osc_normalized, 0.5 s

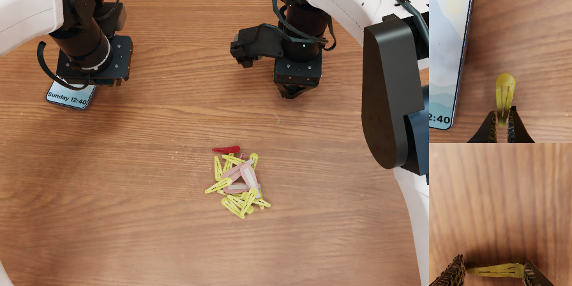R 444 -80 14, -1 6 -100, 100 -2 -1, 44. L 414 203 50, 19 -1 -98, -1 -100 1, 8. Camera -6 -24 699, 44 8 -90, 7 -100 -6

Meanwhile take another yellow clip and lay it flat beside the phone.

[0.000, 0.000, 0.000, 0.000, 0.000, 0.000, 0.30, -0.002, -0.002, -0.005, 0.000, 0.000, 0.000, 1.00]
